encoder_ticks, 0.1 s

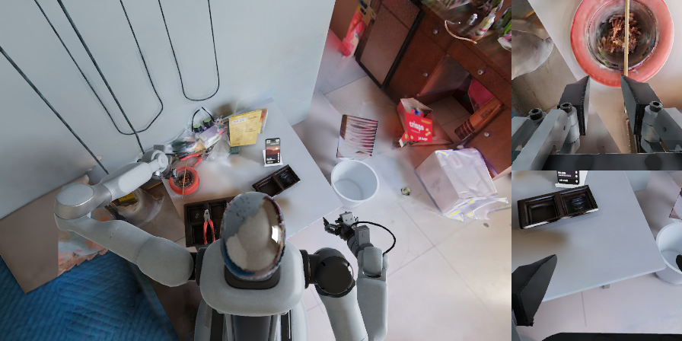R joints -120 71 71 135 24 -29 -34, 293 -333 251, 77 23 -59, 28 -96 -1, 98. L joints -39 -25 99 -94 -125 36 -32, 491 400 158, 26 2 -97, 5 -100 0, 29. Camera -170 -4 1485, 47 0 -88, 3 -100 1
686,2858,2858,3582,2324,1722,1661,98,1609,1760,3175,976,621,2458,1689,29

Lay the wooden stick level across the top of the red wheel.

686,2858,2858,3582,2324,1722,1661,98,1553,1817,3192,918,627,2487,1669,30
